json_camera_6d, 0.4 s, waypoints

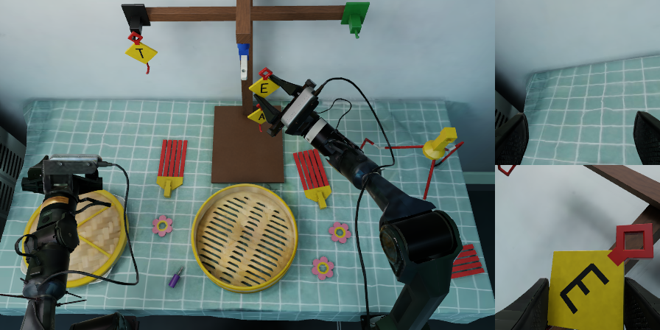R 42 -165 802, -72 -67 17, 58 -71 -40, 47. L -381 -6 782, -27 -62 74, 94 1 34, 72. Camera 949, -1 -41 -91
{"right": {"position": [0.042, -0.165, 0.802], "rotation": [-0.388, 0.186, -0.903, 0.577, -0.714, -0.396], "gripper": 0.047}, "left": {"position": [-0.381, -0.006, 0.782], "rotation": [0.220, -0.786, -0.577, 0.939, 0.010, 0.345], "gripper": 0.072}}

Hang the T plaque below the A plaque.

{"right": {"position": [0.135, -0.160, 0.774], "rotation": [-0.421, 0.156, -0.893, 0.586, -0.705, -0.400], "gripper": 0.036}, "left": {"position": [-0.317, -0.123, 0.741], "rotation": [0.375, -0.382, -0.845, 0.924, 0.083, 0.373], "gripper": 0.072}}
